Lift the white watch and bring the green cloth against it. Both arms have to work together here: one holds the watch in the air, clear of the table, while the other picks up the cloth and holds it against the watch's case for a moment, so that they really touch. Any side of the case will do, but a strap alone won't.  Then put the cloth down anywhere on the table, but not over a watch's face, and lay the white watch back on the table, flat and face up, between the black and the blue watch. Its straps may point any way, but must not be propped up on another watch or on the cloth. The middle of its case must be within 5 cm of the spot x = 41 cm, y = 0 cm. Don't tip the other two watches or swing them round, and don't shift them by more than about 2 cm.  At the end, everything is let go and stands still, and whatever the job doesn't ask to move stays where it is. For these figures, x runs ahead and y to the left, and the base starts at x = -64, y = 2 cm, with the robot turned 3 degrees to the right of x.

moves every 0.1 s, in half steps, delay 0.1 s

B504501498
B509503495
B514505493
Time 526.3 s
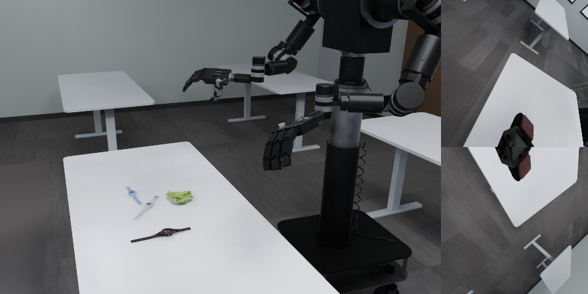C520 R478638832429560463456504590117e594597866 L557645597424565494488495599122e667598635 E500552

B518506491
B520508490
B520508489
B520508489
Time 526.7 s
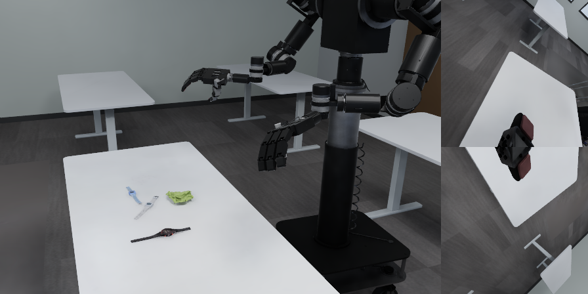C520 R476638833429560463457504590117e592597865 L552645596424565495489495599122e663598633 E500552

B520508489
B520508489
B521509489
B521509489
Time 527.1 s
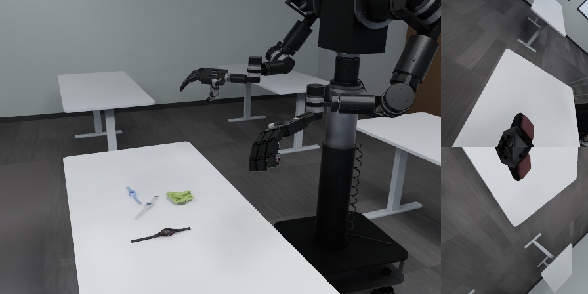C520 R473638833428560465459504591117e590597863 L544645595424565496491495599122e656598630 E500552

B521509489
B521509489
B521509489
B520508489
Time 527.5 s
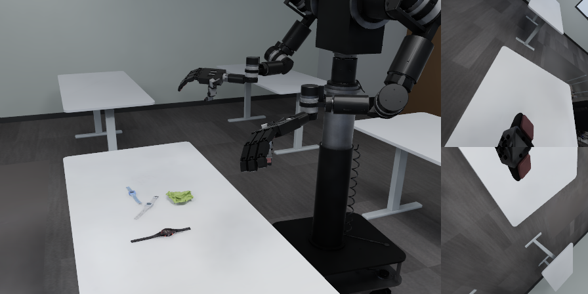C520 R470638833427560466460504592117e588597861 L537645594424565498493495600122e649598627 E500552

B520508489
B520508489
B520509489
B521509488
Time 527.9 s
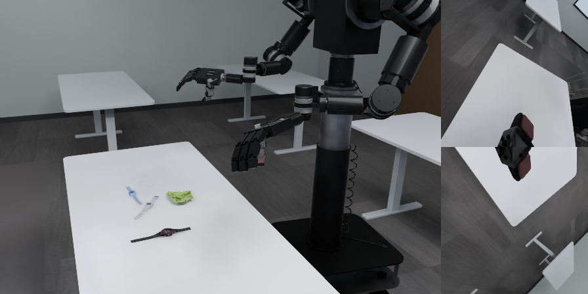C520 R468638834427560467462504592117e586597860 L530645594424565499495495600122e643598625 E500552

B521509488
B521509488
B521508489
B521508489
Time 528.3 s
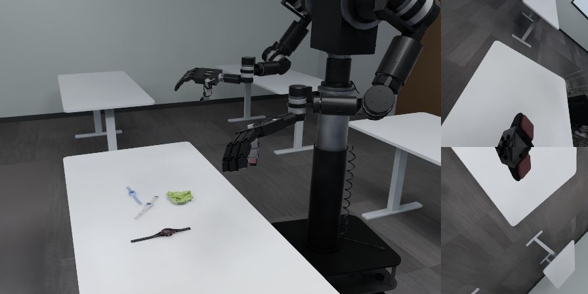C520 R465638835426560468464504593117e584597858 L524645593424565500496495600122e637598622 E500552

B520508489
B520509489
B520509489
B520509489
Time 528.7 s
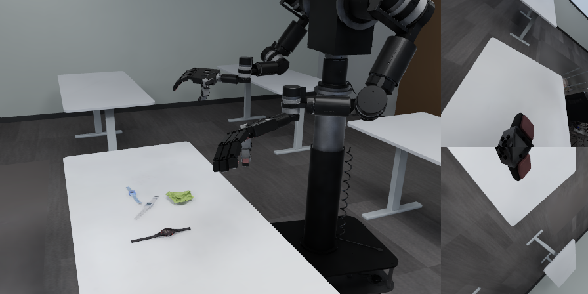C520 R462638835426560470465504594117e581597857 L516645593424565502498495600122e630598620 E500552

B521509489
B521509489
B521509489
B521509489
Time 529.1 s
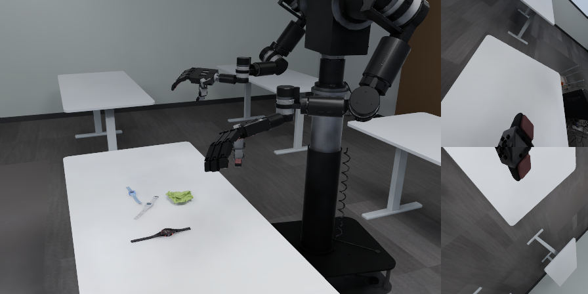C520 R460638836425560471467504594117e579597855 L509645593424565503500495600122e623598617 E500552

B520508489
B520508489
B520508489
B520509488
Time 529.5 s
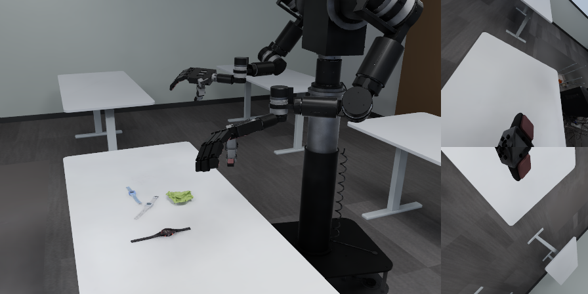C520 R457638837425560473469504595117e576597854 L502645593424565504502495600122e617598615 E500552

B520509488
B520509488
B521509489
B521509489
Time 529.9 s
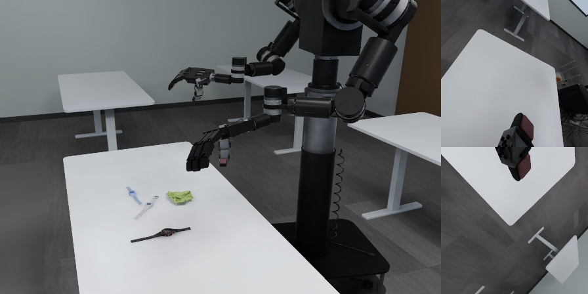C520 R454638838424560474471504595117e574597852 L495645593424565506504495600122e610598613 E500552

B521509489
B521509489
B520508489
B520508489
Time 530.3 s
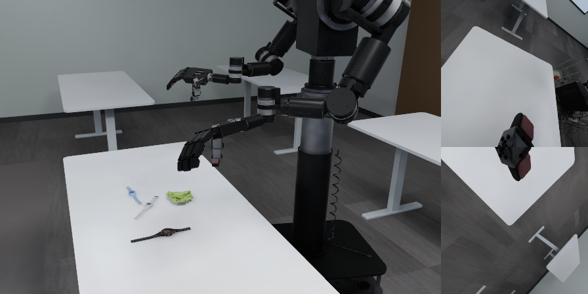C520 R452638838424560475472504596117e572597851 L489645593424565507505495600122e604598611 E500552

B520508489
B520509489
B520509489
B520509489
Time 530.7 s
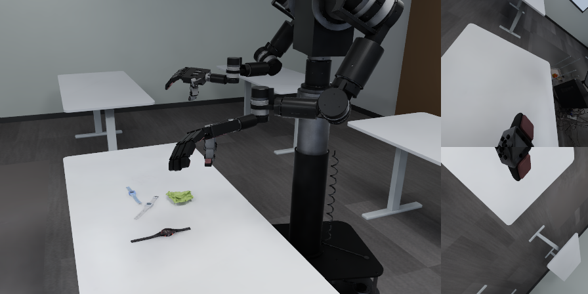C520 R449638839423560477474504596117e569597850 L481645593424565508507495600122e596598610 E500552

B520509489
B520509488
B520509489
B520509489
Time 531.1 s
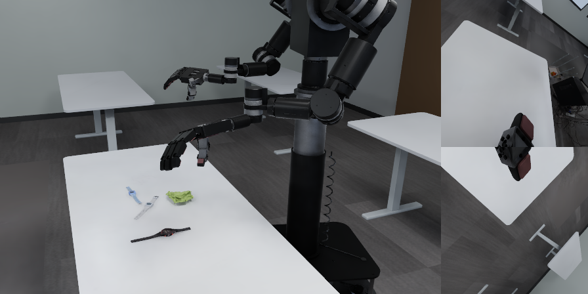C520 R447638840423560478476504597117e567597849 L474645593425565510509495599122e590598608 E500552

B521509489
B521509489
B521509488
B520509488
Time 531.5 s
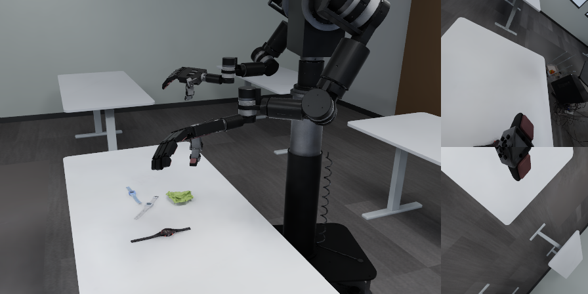C520 R444638841422560480477504597117e564597847 L467645594425565511511495599122e583598606 E500552

B520509489
B520508489
B520508489
B520508489
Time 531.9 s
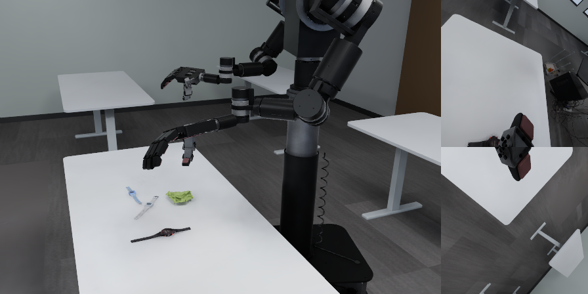C520 R441638842422560481479504598117e562597846 L460645595425565513513495599122e576598605 E500552

B520509489
B520509489
B520509489
B520509489
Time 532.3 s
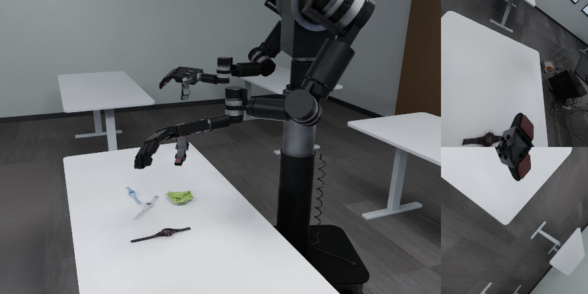C520 R439638843422560482481504598117e559597845 L453645595425565514514495599122e569598604 E500552

B520509488
B520509489
B520509488
B520509488
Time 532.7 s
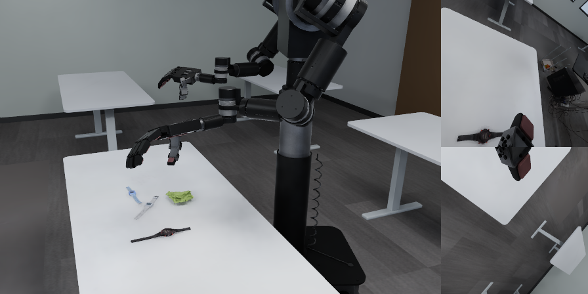C520 R436638844421560484483504598117e557597844 L446645596425565515516495599122e562598602 E500552

B520509489
B520509489
B520509489
B520509489
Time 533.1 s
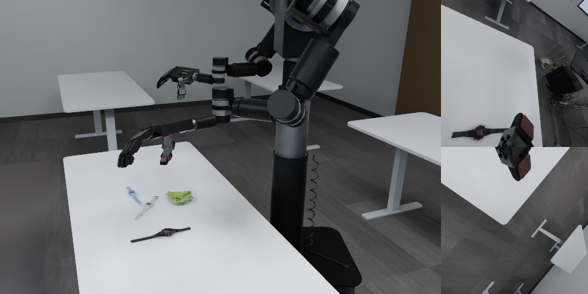C520 R434638846421560485485504599117e554597843 L439645597426565517518495598122e556598601 E500552

B520509489
B520509489
B520509489
B520509488
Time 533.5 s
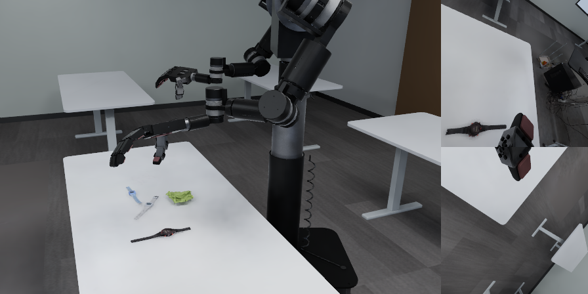C520 R431638847421560487486504599117e552597842 L432645599426565518520495598122e549598600 E500552

B520509489
B520509489
B520509488
B520509489
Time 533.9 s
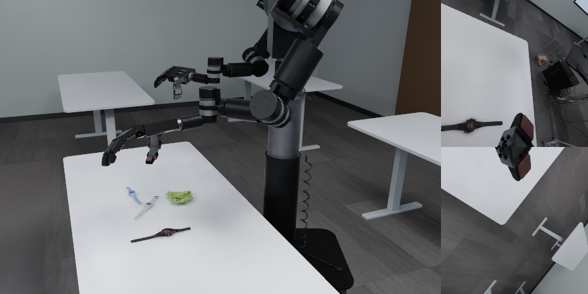C520 R429638848421560488488504599117e550597841 L426645600426565519521495598122e543598600 E500552

B520509489
B520509489
B520509489
B520508489
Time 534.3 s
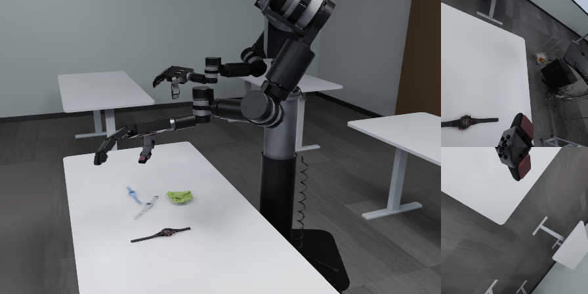C520 R426638849420560489490504599117e547597840 L418645601427565521523495597122e535598599 E500552

B520508488
B520508489
B520508489
B521508489
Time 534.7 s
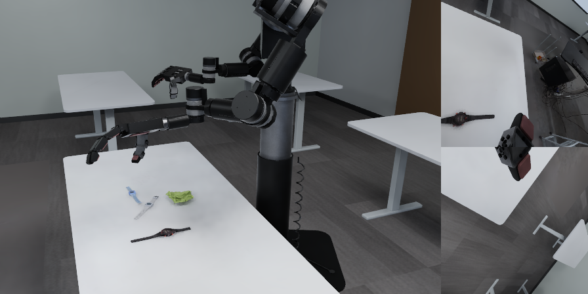C520 R424638851420560491492504600117e544597840 L411645603427565522525495597122e528598598 E500552

B521508489
B521508488
B521508488
B521507488
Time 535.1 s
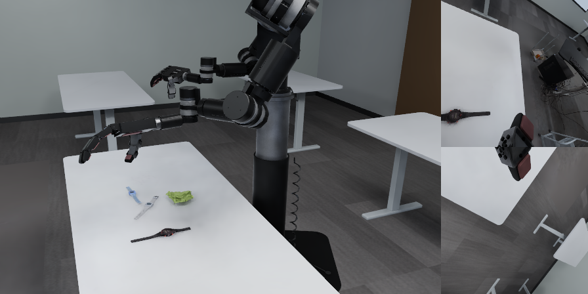C520 R422638852420560492494504600117e542597838 L404645604428565523527495596122e521598597 E500552

B521507489
B521507489
B516505492
B511503494
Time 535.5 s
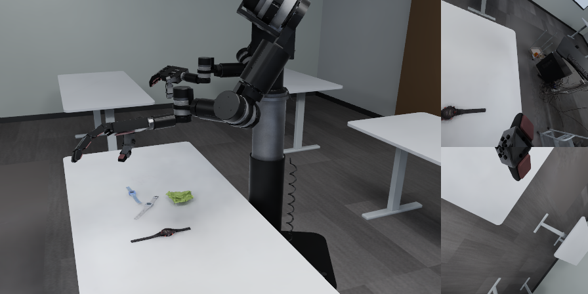C520 R420638853420560494495504600117e540597838 L398645605428565524528495596122e515598597 E500552

B507501496
hold
hold
hold
